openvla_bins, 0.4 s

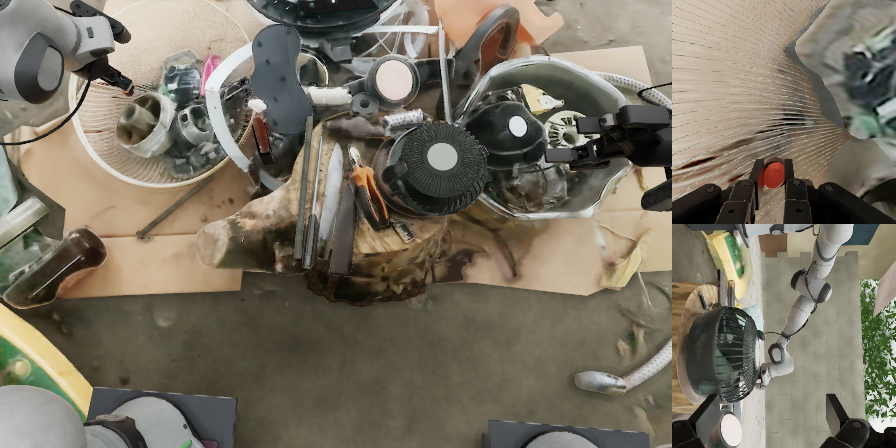R 318 -116 611, -100 2 2, -2 -28 -96, 88. L -487 -319 990, 8 7 99, 86 50 -11, 20. Camera 710, -3 -27 -96

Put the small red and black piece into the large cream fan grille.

128 128 128 128 128 128 254 130 132 140 125 128 127 0
